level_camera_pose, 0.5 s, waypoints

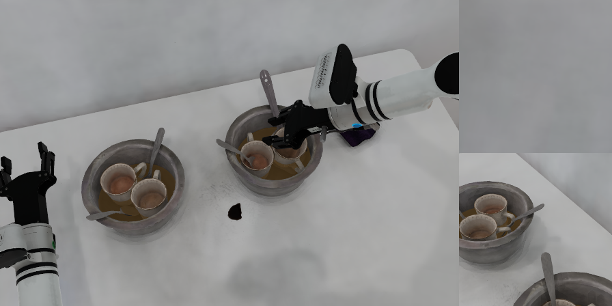R 80 650 390, -66 72 19, 24 -4 97, 36. L -356 645 331, -32 2 95, 93 -19 32, 62. Camera 801, 0 88 47, 100 0 0
R520663347434572519524496597036 L411661333468502595593481532062

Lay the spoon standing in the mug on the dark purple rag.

R510666344434573519515488598034
